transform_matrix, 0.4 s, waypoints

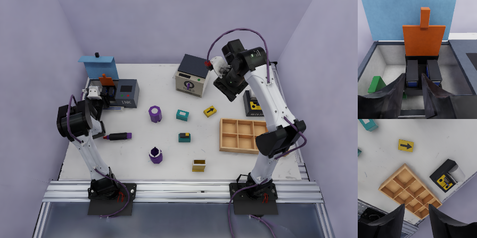R 332 -204 260, 29 3 -96, 70 -69 19, 47. L 478 407 62, 100 -3 -1, -3 -100 1, 31. Camera -150 10 957, 47 1 -88, 0 -100 -1
right matrix: 0.650 0.702 0.292 0.332 0.727 -0.686 0.032 -0.204 0.223 0.191 -0.956 0.260; gripper: 0.047
left matrix: 0.014 -0.030 0.999 0.478 0.006 -1.000 -0.030 0.407 1.000 0.006 -0.014 0.062; gripper: 0.031

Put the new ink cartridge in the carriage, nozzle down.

right matrix: 0.646 0.705 0.294 0.332 0.731 -0.682 0.030 -0.204 0.221 0.195 -0.955 0.260
left matrix: 0.011 -0.029 1.000 0.452 0.001 -1.000 -0.029 0.408 1.000 0.001 -0.011 0.072
